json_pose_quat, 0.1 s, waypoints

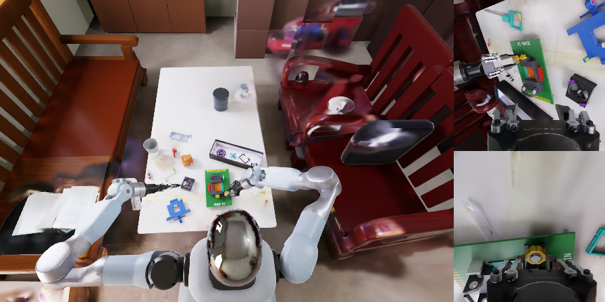R 453 -12 40, 3 51 -86, -100 8 1, 32. L 432 268 210, 36 -71 -60, 21 69 -69, 62. Camera -90 32 1383, 53 -3 -85, -3 -100 2
{"right": {"position": [0.453, -0.012, 0.040], "rotation": [0.193, -0.653, 0.709, 0.183], "gripper": 0.032}, "left": {"position": [0.432, 0.268, 0.210], "rotation": [0.212, 0.025, 0.894, -0.394], "gripper": 0.062}}

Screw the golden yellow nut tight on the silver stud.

{"right": {"position": [0.452, -0.011, 0.040], "rotation": [0.191, -0.651, 0.711, 0.183], "gripper": 0.000}, "left": {"position": [0.432, 0.267, 0.210], "rotation": [0.212, 0.024, 0.894, -0.394]}}
